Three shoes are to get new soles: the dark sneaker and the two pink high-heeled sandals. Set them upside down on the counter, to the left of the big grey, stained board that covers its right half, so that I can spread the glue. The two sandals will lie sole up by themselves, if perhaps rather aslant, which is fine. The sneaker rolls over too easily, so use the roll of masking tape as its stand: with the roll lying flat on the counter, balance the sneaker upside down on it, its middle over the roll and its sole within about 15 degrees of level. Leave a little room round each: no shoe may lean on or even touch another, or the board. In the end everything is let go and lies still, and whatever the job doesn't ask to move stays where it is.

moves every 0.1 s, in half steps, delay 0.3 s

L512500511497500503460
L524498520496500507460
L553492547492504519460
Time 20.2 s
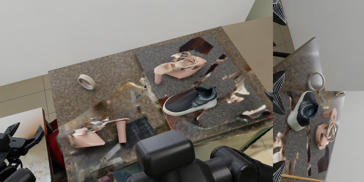C556 R634695387441558556569501572095e650705293 L381732363507530595600500493095e432748254

L574490569488506526467
L592484589487516530483
L592482598488520532491
L588478599490522535500
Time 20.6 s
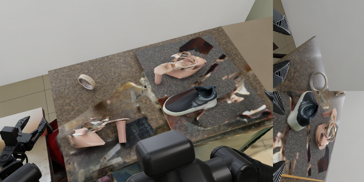C556 R634695387441558556569501572095e650705293 L389731371504536593599510492051e429746257

L590478599492526535500
L586486598496526534500
L584492596498524534500
L572506587500518527500
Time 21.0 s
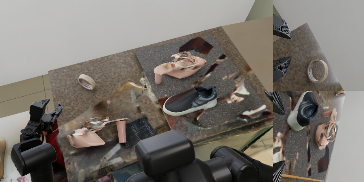C556 R634695387441558556569501572095e650705293 L406728390508544589592531477043e421740266

L558512577501512521500
L534518555500506510500
L522514538501504504500
L504506517
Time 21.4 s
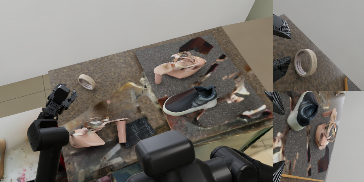C556 R634695387441558556569501572095e650705293 L419728408509546588581549466043e416734277

L503504505
hold
hold
L499506512500502500500
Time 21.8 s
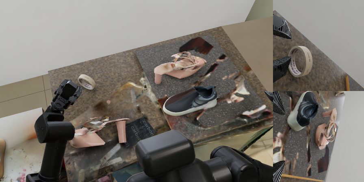C556 R634695387441558556569501572095e650705293 L422730412510546588579550465043e417734281

L501512523
L504524542498504500500
L507530557
L507528551
L507520539
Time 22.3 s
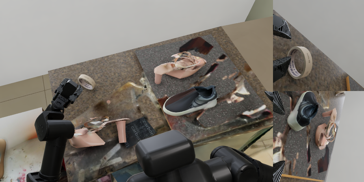C556 R634695387441558556569501572095e650705293 L422732417512546588578550463043e418734284

L505514530
L505512524
L504508517
L503506513
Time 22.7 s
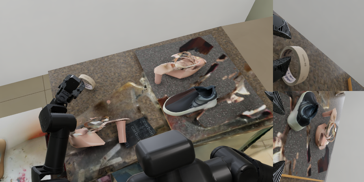C556 R634695387441558556569501572095e650705293 L423737425512546588578550463043e421733289

L501502506500500502460
L502500500500502502460
L500498500500502500468
L498500500500500500488
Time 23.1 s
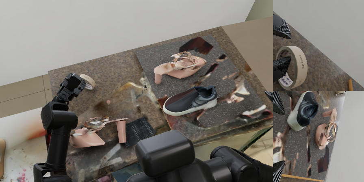C556 R634695387441558556569501572095e650705293 L424739428512547588578550463033e422733292

L498500500500500500493
L500498498500500500493
L500490498500500500493
L498480500
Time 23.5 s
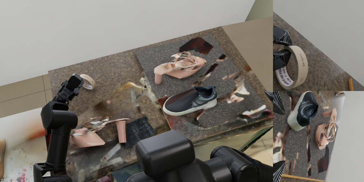C556 R634695387441558556569501572095e650705293 L424739428513547588578550462009e421733292

L498460500494506509493
L500446498488510516493
L499452496481518530493
L500472492474526539493
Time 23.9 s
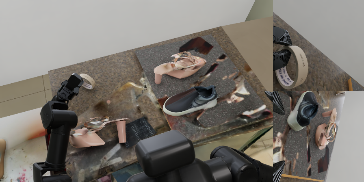C556 R634695387441558556569501572095e650705293 L424736427514549586576550459009e420729294

L496484491473528543493
L496488489473528543493
L499496485475528544493
L498498483477528544493
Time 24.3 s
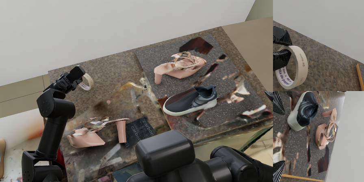C556 R634695387441558556569501572095e650705293 L425731425513566574554557439009e414716299

L498504481479530544493
L499506479479532544493
L499510477481532545493
L499510479481532545493
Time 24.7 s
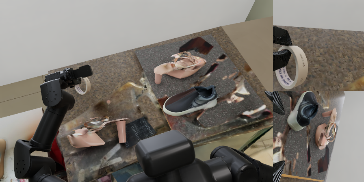C556 R634695387441558556569501572095e650705293 L425731422504581559521557420009e411705303

L499514479482532543493
L500514482482532543493
L502516482482534543493
L503518486482534543493
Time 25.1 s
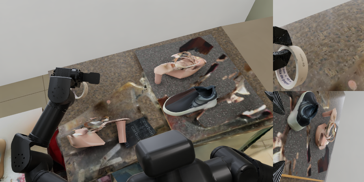C556 R634695387441558556569501572095e650705293 L425734417490587548484546413009e411699306

L501522488480532542493
L503526488480532542493
L500528492482528535493
L500532492483524529493e509478514
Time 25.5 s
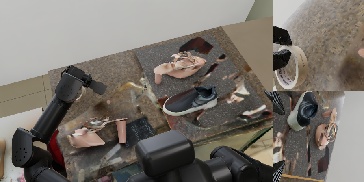C556 R634695387441558556569501572095e650705293 L425738413473588540452523416009e412696308

L499528496489514520493e506482510
L500524498495508513493
L500514500499504506493
L500506500
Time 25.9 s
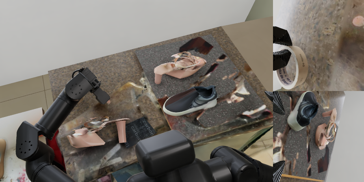C556 R634695387441558556569501572095e650705293 L425745412461585535435502424009e414693311

hold
hold
hold
L500504500
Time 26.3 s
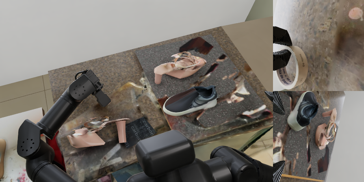C556 R634695387441558556569501572095e650705293 L425746412459584536434500425009e414693312

L500510500499500498493
L498516500
L499520498497500495493
L500520498
L499520498
L500516498
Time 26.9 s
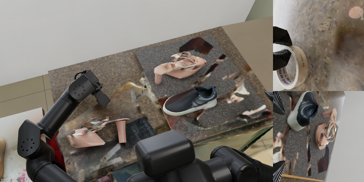C556 R634695387441558556569501572095e650705293 L425748412461585535434500425009e414693312

L500514498
L500506500500498500535e500490500
L500504500500498500535e498486501
L498498500500500500529
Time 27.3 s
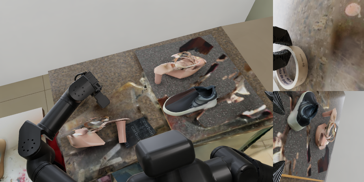C556 R634695387441558556569501572095e650705293 L425751412461586535434501425009e414694312

L500498498500500500512
L503492497
L506484493
L518460484
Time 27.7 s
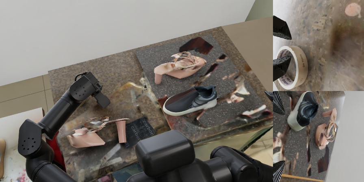C556 R634695387441558556569501572095e650705293 L425752412461586534434501425042e414692312

L526438475
L539418458505514495500
L544408436508524492500
L544410418509530490500
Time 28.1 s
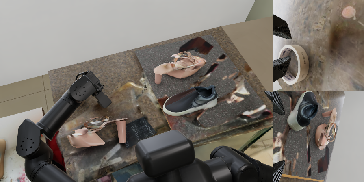C556 R634695387441558556569501572095e650705293 L428745408461586533435500424042e412690309

L550420411509534488500e449466412
L552436401509536490530e454472409
L553446397508534494530
L564462394506534493523
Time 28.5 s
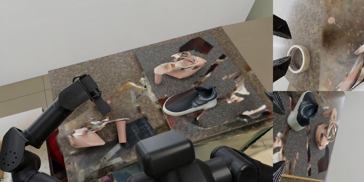C556 R634695387441558556569501572095e650705293 L439729393476587544421509440042e404686297

L568472393506534493509
L574490394506534493500
L578500395505534495500
L583516400506534493500
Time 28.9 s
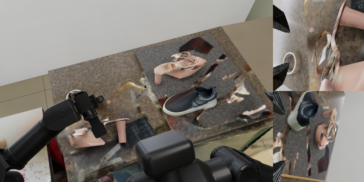C556 R634695387441558556569501572095e650705293 L451721372493586551409516461071e398682280

L585528409508536492500
L573540433506530493500
L562546453506526493500
L540540477501516494500
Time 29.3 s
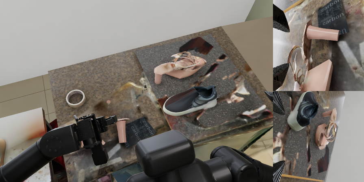C556 R634695387441558556569501572095e650705293 L469724352512582555404523487072e395682267

L518534492498506500500e501520506
L508516502e500516510
L507506497
hold
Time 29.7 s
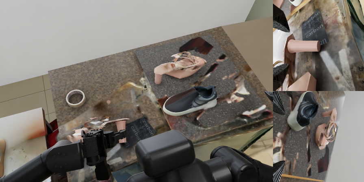C556 R634695387441558556569501572095e650705293 L477731348520580556403525499072e395684263

hold
L504514509
L508526518
L515554534
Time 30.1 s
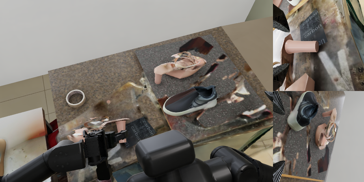C556 R634695387441558556569501572095e650705293 L478731347521581555403526499072e395686265

Re505482481 L520574548
Re505476477 L522574538494502499500
R507504497 L518560527494502499500
R504504499 L511540521
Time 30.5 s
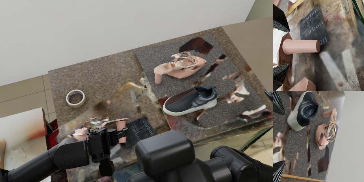C556 R633694387440557556569501572095e650705292 L480740355520580557403525499072e396690271

L507530514
Re502486484 L504520509
Re502482482 L503516507
R505504497 L503508503500500500460
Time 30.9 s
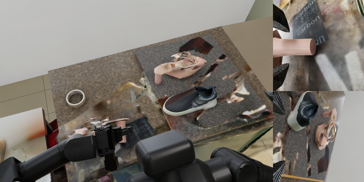C556 R634695387441558556569501572095e651702290 L482749360521581555403525500072e398695278

L502504500500500500460
R490504506500496498483 L500502498500500500460
R478504513501494496483 L500502498500500500460
R452510530500486490485e506482518 L499502498498500500461
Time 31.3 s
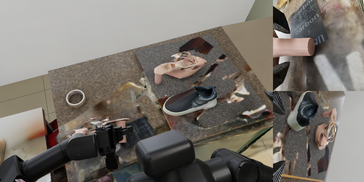C556 R634695387441558556569501572095e651700289 L483750361521581555403525500046e398696279

R431512541501478486492e509476533 L499500498498500500461
R417520548500472484500 L500500498500498500461
R410520553500472482500 Le500510498
R405518554501472478500 L500494498
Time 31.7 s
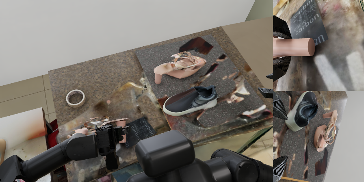C556 R626696392440561552563496578077e652698293 L483750361521581555403526500040e398697279

R406514552499470477500 L500484498
R407514548498472475500 L502456500495500497490
R410516549498474473500 L503432503493498496490
R409516544497474470500 L507418514483492492490
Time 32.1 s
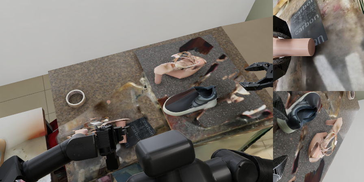C556 R608700403440569540545488588077e652690305 L483750360521581554403526499040e398696280

R412516543495474468500 L516416510473490485490
R415514540496476466500 L521418517468488480490
R416514536496476466500 L523426516464486477490
R418514532496476466500 L525438516459486474490e526498557
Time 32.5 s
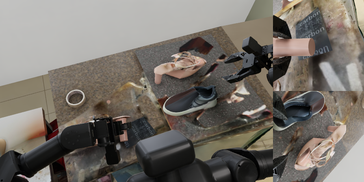C556 R591702412449581530526482595077e649680322 L486737359525588541406532490040e400692286

R421514529496478464500 L527444515457488473490e526506553
R424512527497478462500 L529456515458486470490
R422510525497478462500 L530464513458486470490
R427510524497478460500 L526472512456486467490
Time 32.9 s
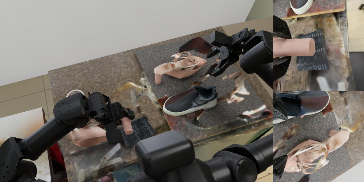C556 R576704420467592521507480598077e638669340 L491724360539591516414542471040e404690297

R429508522499476461500 L528478513456486467490
R431508521499476459500 L524486512454486467490
R435508522499478459500e394440539 L524490510455486465490
R436508520501478459500e390440530 L520498513455484465490
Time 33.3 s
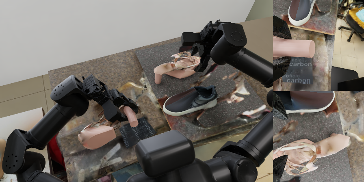C556 R563706424490598516487483598077e621660354 L498718361559580493429548449040e408693304

R443502524504478458500 L520500513455484465490
R444508520504478458500 L518504510454486467490
R446516518501478459500 L518510510454486467490
R458526515500480465500e402478506 L514518510460488470490
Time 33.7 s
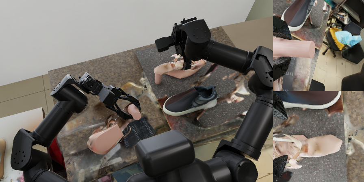C556 R551708429516597517467489594077e601651362 L502717363578558477447543427039e411700306

R468530515501484469500e414480498 L511524507467490476490
R488518516503490478500 L507524506477492484490
R495516511502494490500 L503524503488496491490
R503512507 L502512500495498497490
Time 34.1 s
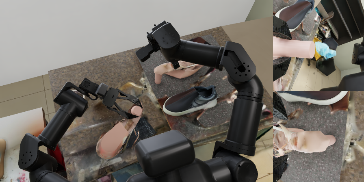C556 R542713432537591521453499588077e584648364 L505719365590533471461531413039e413707306

R502508500e495494497
Re495492495
R501494502
R500496502
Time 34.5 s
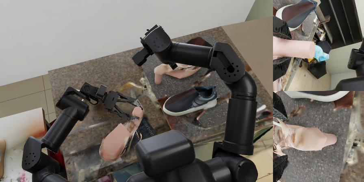C556 R542716433540589522451500587077e579647364 L506723365592528471464527411039e414711305

hold
hold
hold
R506512508503500497500 L500508508
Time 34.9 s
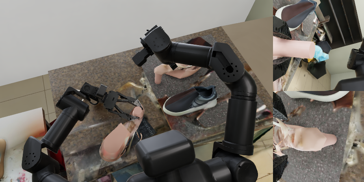C556 R542716433540589522451500587077e578647364 L506722365592528471464527411039e415711305

R511528513504500493500 L500516516498500501490
R526558519502500492500 L500526535492498506490
R536580523501498494500 L499530547490498508490
R537574517 L500528537495498505490
R529556509e504516507 L501526521497498503490
R517534506e500506502 L500524508
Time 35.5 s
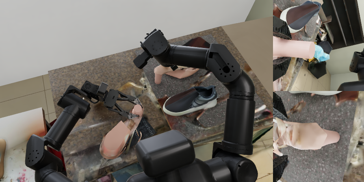C556 R546724438543586526450499587077e578649365 L505726371591529471464522409039e417711308

R514520503 L501524502
R504508501500500500460 L502520499
R502506499500502500460 L502516499
R500504498500502500460 L500508500500502500534
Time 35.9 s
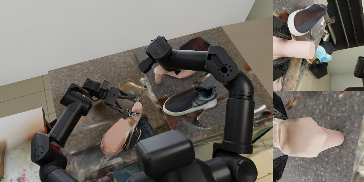C556 R550732440544586526450500587077e579652367 L505731374591530472465521409039e420712311

R500504498498500500460 L500504500500502500534
R500502498498500500460 L502502500500500500530
R500502498500500500460 L500502500500500500514
R500496498 L491500502
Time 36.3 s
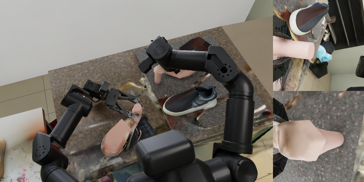C556 R550732440544586525451500587059e579652367 L505732374591530471464520409058e421713311

R500490498 L483498504e495486503
R500474500 L456488514e495480505
R500458500500498502490 L431484523
R492440500508490510490 L434470534484486496500
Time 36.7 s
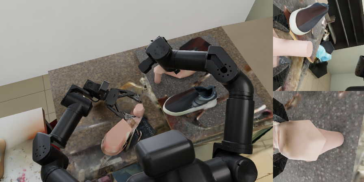C556 R550732439544586525451500587059e580652366 L504731374591529471464521409071e421712312

R487432495512482519490 L450458540470476489500
R483436492515476524490 L474462533460472486500
R484442490516476526490 L495464530457470484500
R483448486516474528490 L511466523455472481500
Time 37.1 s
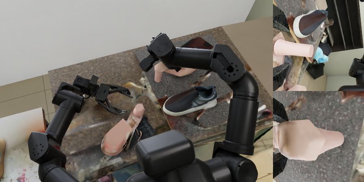C556 R548724438537588530444495583059e586648364 L493725380594523475472511405071e419709311

R483450486518474529490 L513468524453474481500
R485450486519476531490 L517470525453476481500
R483452484519476531490 L518468527454476479500
R483452484519478531490 L518468527454476479524
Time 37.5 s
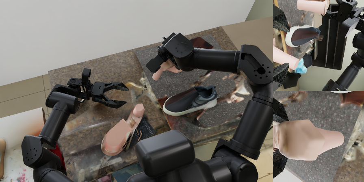C556 R544715435513589544433475570059e604645358 L494716387600503492493480402071e415708307

R483454484519478531490 L518470529454478479524
R484454482521480532490 L517470533452482476519e507522496
R484454482521480532490 L516472537452484476508e514526501
R482454479521480534490 L515472541452486476500
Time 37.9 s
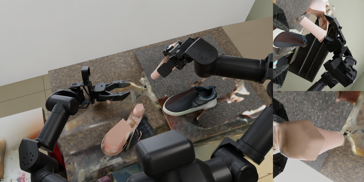C556 R540708432486582555430453553059e621650350 L497709393598487512504448414087e414710305

R482454481519482533490 L512476544452488476500
R480456479519482533490 L511480548452490476500
R478456478518482535490 L511482550452492476500
R479460477518482535490 L508486551452494476500
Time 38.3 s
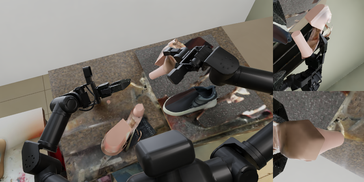C556 R536701427461569561437432536059e634660343 L500702402593478529500421439096e416713306

R479464477516484535490 L508488551452496478500
R475470476515484534490 L510492554453498481500
R475472476515484532490 L513494557455498481500e538512530
R478478478512486527490 L518498554459500484500e539514528
